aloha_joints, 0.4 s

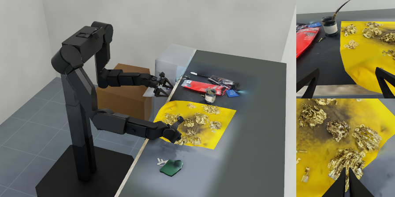R joints -46 16 24 -44 -23 49 38, 610 -149 30, 42 56 -72, 80 -60 0, 6. L joints -4 -6 1 106 5 0 -31, 445 228 67, 94 -1 -34, -2 -100 -2, 99. Camera 899 -1475 1213, -27 78 -56, 94 33 0
[-0.075, -0.103, 0.014, 1.847, 0.082, 0.002, -0.549, 0.99, -0.799, 0.287, 0.424, -0.771, -0.397, 0.862, 0.666, 0.06]

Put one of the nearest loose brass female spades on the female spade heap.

[-0.075, -0.103, 0.014, 1.847, 0.082, 0.002, -0.549, 1.00, -0.795, 0.280, 0.422, -0.778, -0.400, 0.858, 0.673, 0.01]
